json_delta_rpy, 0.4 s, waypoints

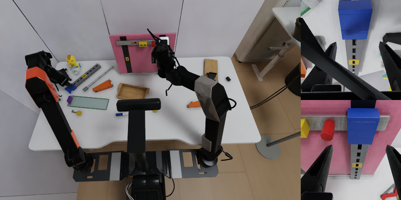R 454 -111 250, 96 -4 -26, -4 -100 1, 74. L 422 441 50, 21 -17 -96, 66 76 1, 60. Camera -147 -32 806, 49 -1 -87, -5 -100 -1

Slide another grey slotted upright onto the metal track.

{"right": {"position": {"x": 0.1, "y": -0.1, "z": -0.1}}, "left": {"position": {"x": 2.6, "y": -6.1, "z": -35.6}, "rotation": {"roll": 0.5, "pitch": 1.2, "yaw": 0.1}, "grip": 0.54}}
